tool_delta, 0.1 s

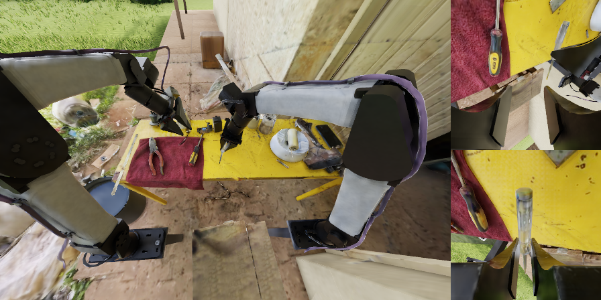R 4 438 298, -31 94 11, 92 33 -22, 14. L -147 363 330, 58 81 9, 80 -59 11, 43. Camera 515, 2 84 55, 100 -2 0

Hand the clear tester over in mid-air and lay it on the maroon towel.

R498476459532499491486 L499544507481497503499
